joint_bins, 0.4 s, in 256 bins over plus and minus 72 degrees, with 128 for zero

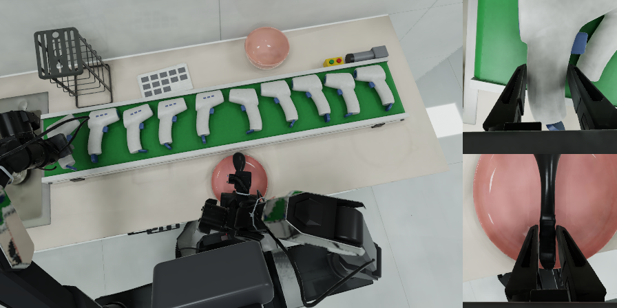R joints 64 118 -57 16 -41 77, 229 -75 50, 52 -11 -85, -28 -96 -4, 15. L joints 5 118 -90 33 -1 -7, 447 377 112, 35 4 -94, 21 -98 4, 40. Camera 148 -30 855, 24 -6 -97, -22 -97 0

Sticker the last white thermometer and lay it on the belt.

128 130 129 125 128 128 87 139 145 109 132 109 175 0
